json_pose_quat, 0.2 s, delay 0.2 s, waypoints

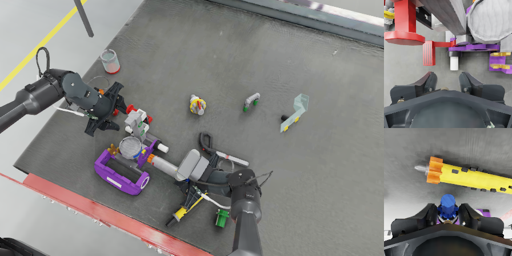R 364 -87 36, 12 70 -71, -98 17 0, 30. L 456 154 68, 25 -29 -92, -94 17 -31, 36. Camera 131 -195 760, 46 17 -87, 35 -94 0
{"right": {"position": [0.364, -0.087, 0.036], "rotation": [0.294, -0.594, 0.708, 0.245], "gripper": 0.030}, "left": {"position": [0.456, 0.154, 0.068], "rotation": [0.008, -0.614, 0.765, -0.195], "gripper": 0.036}}

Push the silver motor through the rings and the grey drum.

{"right": {"rotation": [0.293, -0.594, 0.708, 0.244], "gripper": 0.000}, "left": {"position": [0.442, 0.151, 0.077], "rotation": [-0.010, -0.613, 0.766, -0.192], "gripper": 0.035}}
